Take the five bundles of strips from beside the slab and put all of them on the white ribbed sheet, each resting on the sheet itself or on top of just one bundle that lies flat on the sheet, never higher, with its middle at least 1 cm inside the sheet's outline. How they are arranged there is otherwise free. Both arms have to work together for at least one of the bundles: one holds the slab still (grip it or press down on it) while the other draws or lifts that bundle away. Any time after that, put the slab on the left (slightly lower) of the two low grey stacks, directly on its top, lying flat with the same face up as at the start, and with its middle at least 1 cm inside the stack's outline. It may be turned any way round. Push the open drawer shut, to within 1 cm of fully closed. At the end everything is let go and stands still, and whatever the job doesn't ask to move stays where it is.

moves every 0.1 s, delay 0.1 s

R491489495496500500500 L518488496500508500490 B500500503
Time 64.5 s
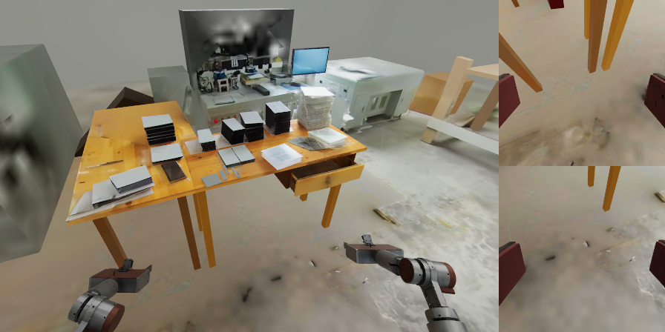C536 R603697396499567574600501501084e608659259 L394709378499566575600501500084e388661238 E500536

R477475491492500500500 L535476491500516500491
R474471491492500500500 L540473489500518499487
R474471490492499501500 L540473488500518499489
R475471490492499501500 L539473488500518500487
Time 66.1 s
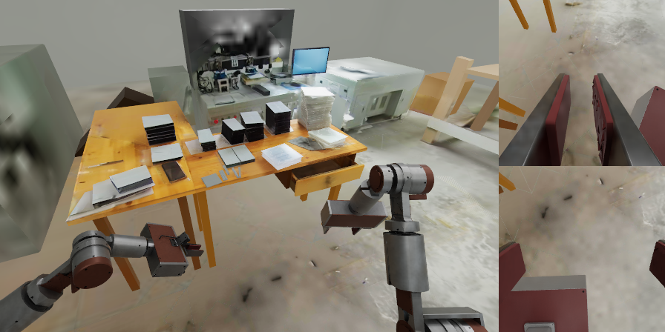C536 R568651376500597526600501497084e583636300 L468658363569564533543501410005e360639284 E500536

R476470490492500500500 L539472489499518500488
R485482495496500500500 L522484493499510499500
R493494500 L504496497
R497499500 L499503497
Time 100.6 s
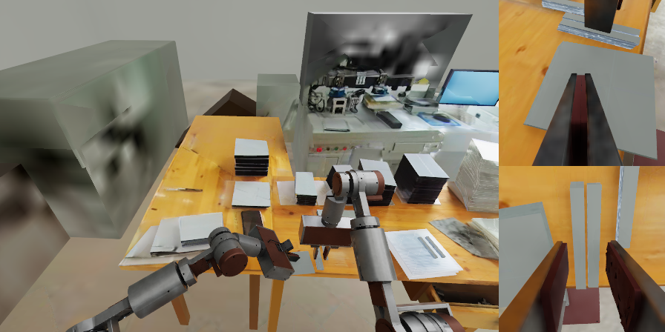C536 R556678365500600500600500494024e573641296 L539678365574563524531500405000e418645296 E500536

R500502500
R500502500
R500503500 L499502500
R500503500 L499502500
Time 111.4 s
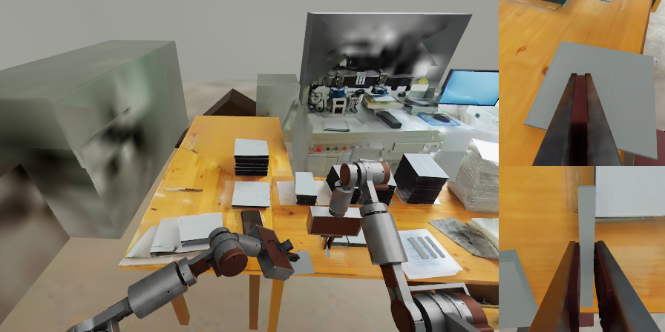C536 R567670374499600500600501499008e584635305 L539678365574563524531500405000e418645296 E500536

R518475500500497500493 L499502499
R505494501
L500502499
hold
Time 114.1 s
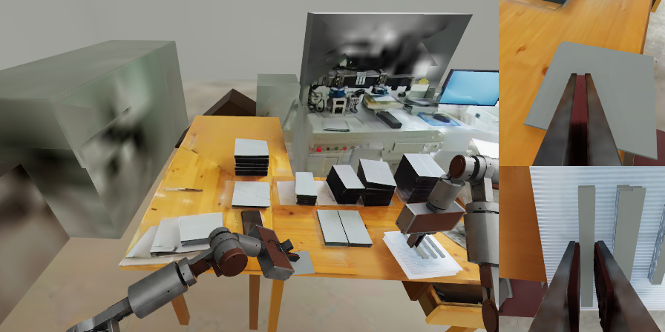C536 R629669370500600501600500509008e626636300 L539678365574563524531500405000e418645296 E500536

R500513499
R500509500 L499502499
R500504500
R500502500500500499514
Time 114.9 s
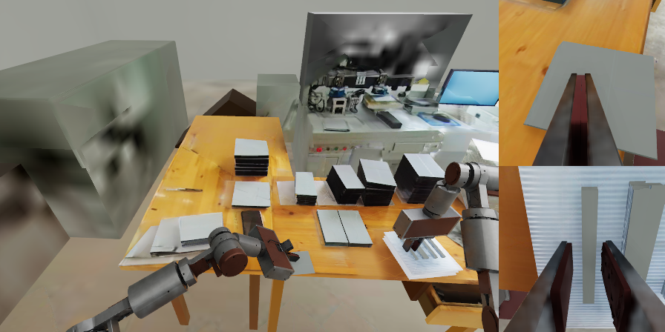C536 R629673370500600501600500509018e625637299 L539678365574563524531500405000e416645296 E500536

L499502499
L499502499
R500486500 L493488498500501500522
R500472500 L486474495500501500522
R483468499500500500540 L473470492500500500530
R466467498500500500540 L463468489500500500521
R459468498500500500540 L460470488500500501526
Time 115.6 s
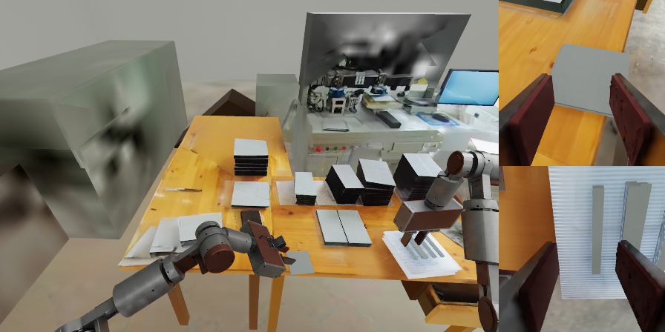C536 R620659368500600500600500509065e621633304 L526665360573564523529500404049e407646297 E500536

R459468498500501500527 L460469488501500500521
R459468498500500500511 L460470488500500500526
R460468498 L460471488500500501521
R477482499 L478483493500500500506e489502497
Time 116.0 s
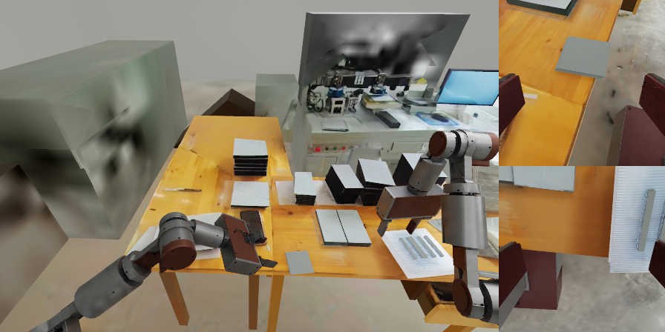C536 R602646368500600500600500509083e613629310 L509653356573564523530500405083e397647296 E500536

R494496500 L495497499e502504495
hold
hold
hold
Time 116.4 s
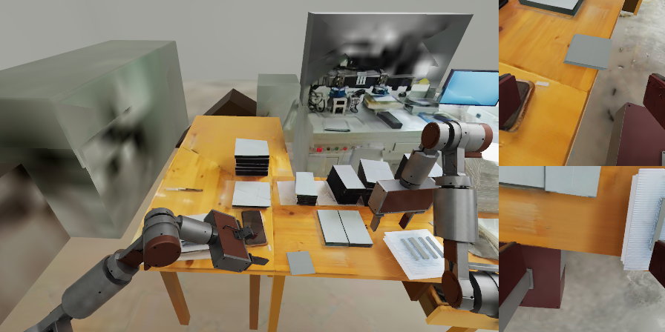C536 R601645368500600501600500509083e605629311 L508653356573564523530500405083e395647296 E500536

hold
R488508502e490504498
R455527505499502500500e465512494
R416547504e437520485
R389557496e420522476
R382553486500500501500e417518469
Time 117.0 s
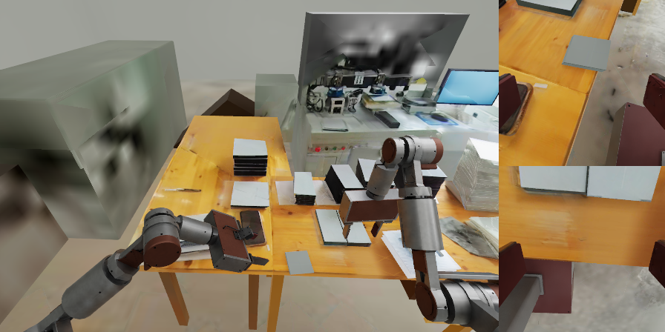C536 R565665369500600500600500505083e585634305 L508653356573564524531500405083e395647296 E500536

R396540480e429510469
R432522484e455504478
R472508492e482501491
R495502498
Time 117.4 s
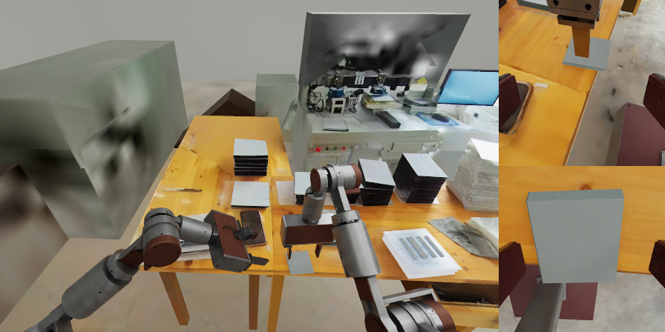C536 R539673363500600500600500507083e567637297 L508653356573564524531500405083e395647296 E500536

hold
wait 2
R500505500
R500510500501499500500
R500513500
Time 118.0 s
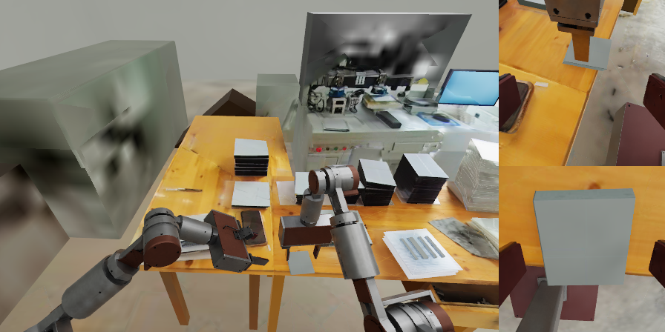C536 R540676363499600500600501507083e567639296 L508653356573564523531500405083e395647296 E500536

R500513500e511506499
R500512499e512505500
R501512500
R500507500500500500460
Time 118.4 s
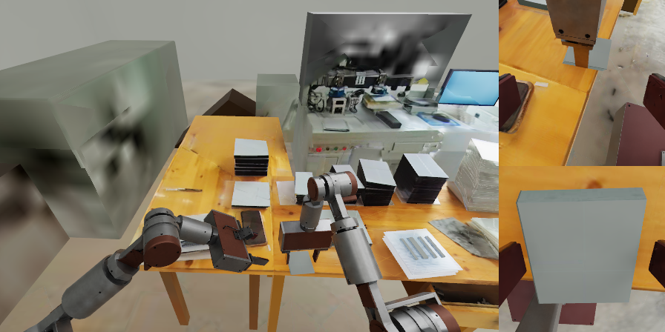C536 R540681364500600501600500507083e569640296 L508653356573564523531500405083e395647296 E500536

R500502500500500500460
R500500500500500500460
R500501500500500500460
R500501500500500500460
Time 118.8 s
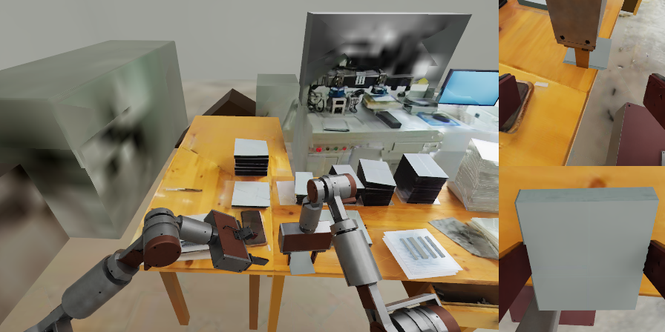C536 R540681363500600500600500507074e570640296 L508653356573564523531500405083e395647296 E500536

R500486500
R500472500
R509462509500502500490e509484522
R518456519500504500490e514477530
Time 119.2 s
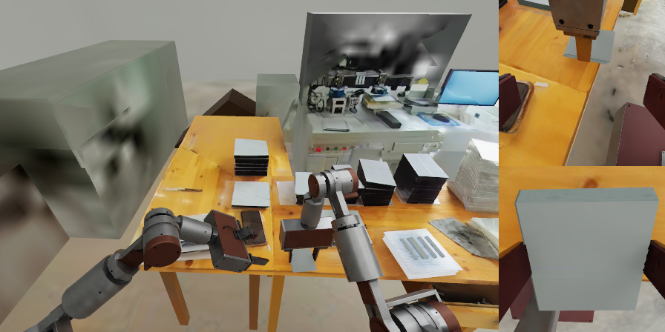C536 R541672364500600500600500506074e570638299 L508653356573564523530500405083e395647296 E500536

R513474513
R503494504
hold
hold
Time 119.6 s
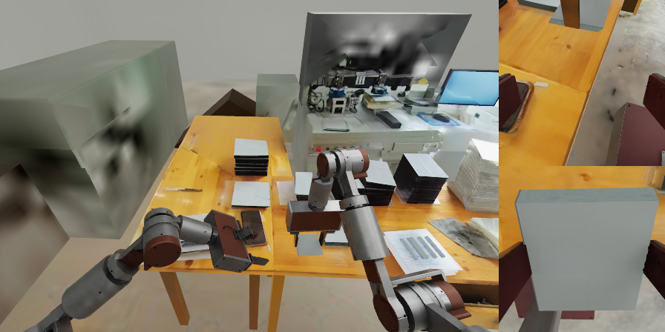C536 R545664368500600501600500503074e573632305 L508653356573564523530500405083e395647296 E500536

hold
R505502506e503499502
R520506524500502500490e509492510
R537509542500504500490e516484519
R547511549500504500490e521479523
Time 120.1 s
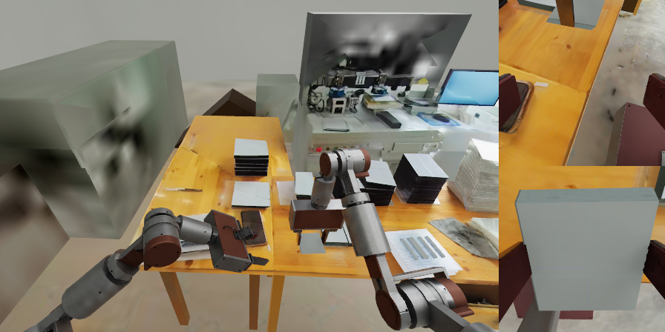C536 R553668377500600499600500501074e576629309 L508653356573564523530500405083e395647296 E500536

R549510547500503500490e523477523
R543508537e520479519
R527504523500502500490e512486512
R510501508e505494505
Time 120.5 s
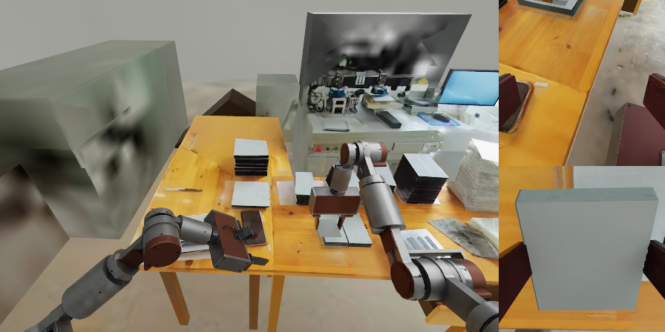C536 R570672393500600499600500498074e584622316 L508653356573564523530500405083e395647296 E500536

R502500501
hold
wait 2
R500505501
R500511501
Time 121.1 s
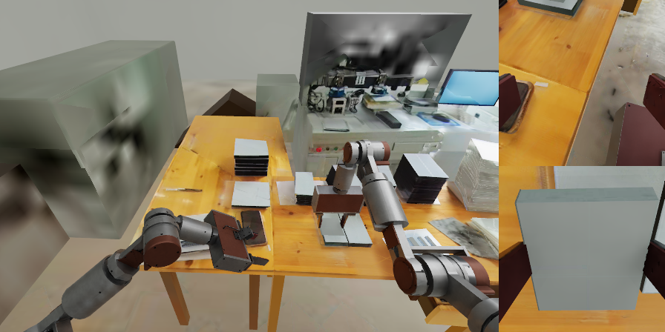C536 R571672394500600500600500497074e585621316 L508653356573564523530500405083e395647296 E500536

R500513500
R500512500
R500508500
R500505500
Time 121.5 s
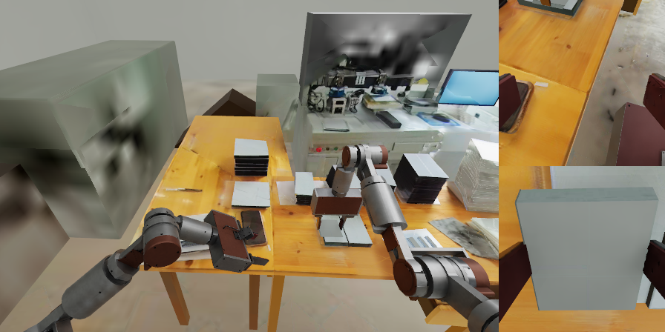C536 R571676394500600500600500497074e585622316 L508653356573564523530500405083e395647296 E500536

R500502499500500500514
R500500499500500500512
R500501500500500500507
hold
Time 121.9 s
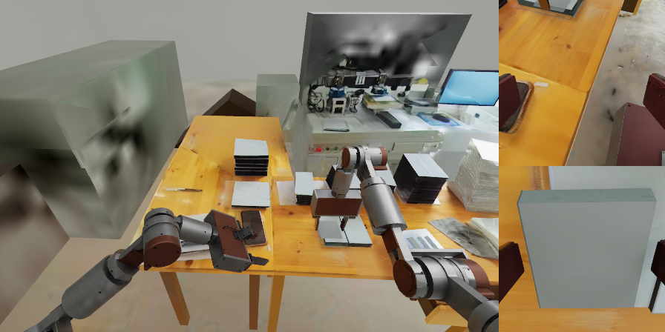C536 R571676394500600500600500497086e585622316 L508653356573564523530500405083e395647296 E500536

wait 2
R500486500
R500472500
R508468485508500500500
R517466470516500500500
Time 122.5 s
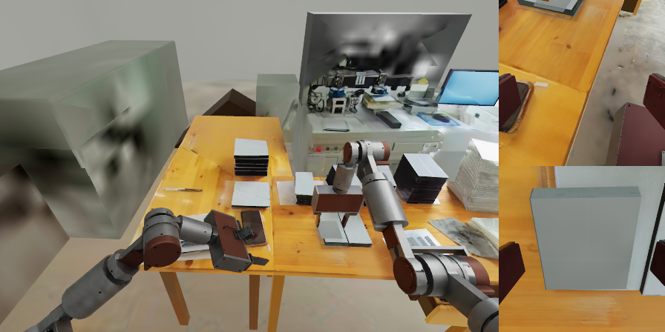C536 R571665393500600507600501497085e585625313 L508653356573564524531500405083e395647296 E500536

R520470463518501499500e507547461
R520469464518501499500e507537464
R519469463517501500500
R520469464517501499500
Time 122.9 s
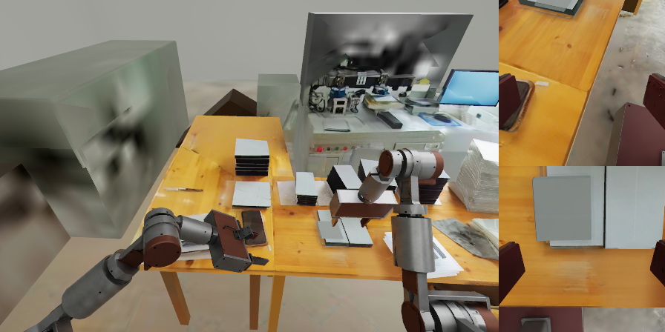C536 R580651376501594534600500496085e589640300 L508653356573564523530500405083e395647296 E500536

R512483480510501499500
R504498495
hold
hold
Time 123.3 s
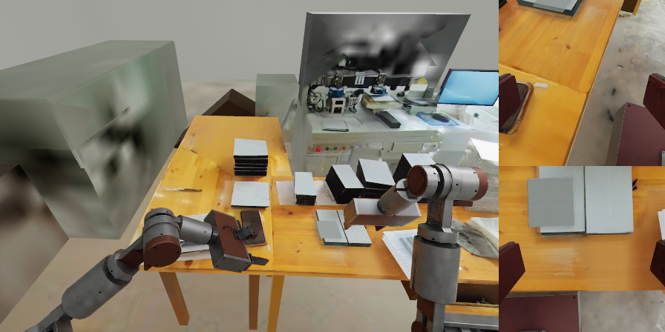C536 R583647371502591541600500495085e592645295 L508653356573564523530500405083e395647296 E500536

hold
R502501499500499501500e501501499
R508505497499499502500e503503496
R518511495498499504500e505507491
R527516491499498505500e508510485
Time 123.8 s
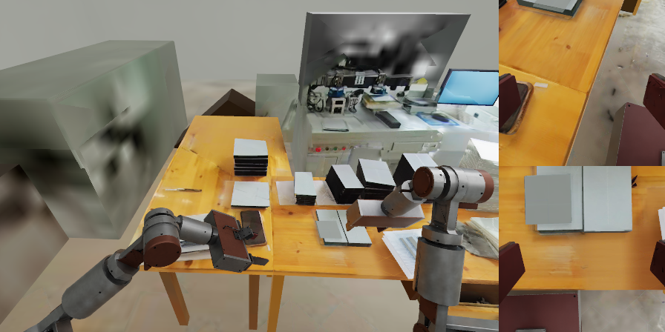C536 R587649370498592540600503497085e593647292 L508653356573564524531500405083e395647296 E500536

R536519487499498506500e511513480
R545522483500498506500e513514477
R553524478501499506500e516515472
R560525472502500505500e518515470
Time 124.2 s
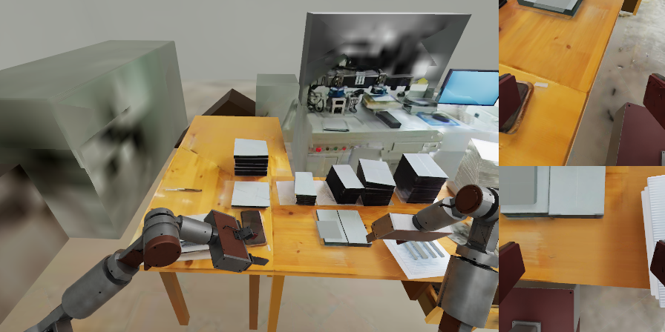C536 R606658362488591540599512501085e599652283 L508653356573564523531500405083e395647296 E500536

R566523467503501503500e518514468
R570522462503503501500e520513467
R572519458504503499500e521511465
R572515454504503497500e520509465
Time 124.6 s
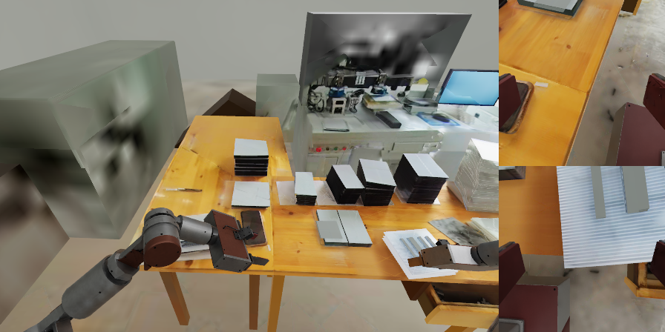C536 R639668344488588546599513500085e608658267 L508653356573564523530500405083e395647296 E500536

R568511451504504495500e519507466
R562507452504504494500e517506468
R554504455503503494500e516503473
R544501462502502494500e514502478
